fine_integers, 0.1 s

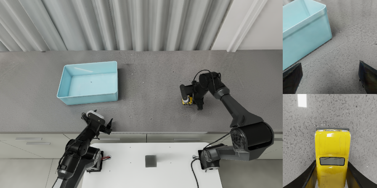R 260 -228 70, 14 1 -99, 99 5 14, 41. L 168 239 68, 84 -25 -47, -42 -86 -29, 85. Camera -169 30 781, 55 2 -83, 0 -100 -2
26002,-22813,7010,20940,22087,1630,4114,16767,23890,6799,-25481,8172,-15997,8499

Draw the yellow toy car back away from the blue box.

24698,-15372,6648,21510,22252,1792,0,17697,19626,10926,-26113,12332,-13713,8508
